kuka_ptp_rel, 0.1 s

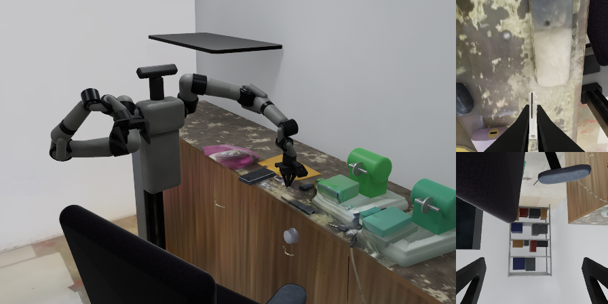R joints 45 74 125 -139 17 -68 -80, 318 -255 309, 79 -1 -61, 1 100 -1, 89. L joints -67 48 -64 -71 73 75 -10, 494 333 49, -1 -1 -100, -25 -97 1, 7. Torso joints 669. Base. Camera 1632 -915 801, -73 59 -34, 63 78 0

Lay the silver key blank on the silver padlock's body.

L: PTP_REL {A1 -0.96, A2 3.48, A3 -2.85, A4 -1.78, A5 -0.31, A6 -1.65, A7 -2.45}
L: GRIP(1.1)
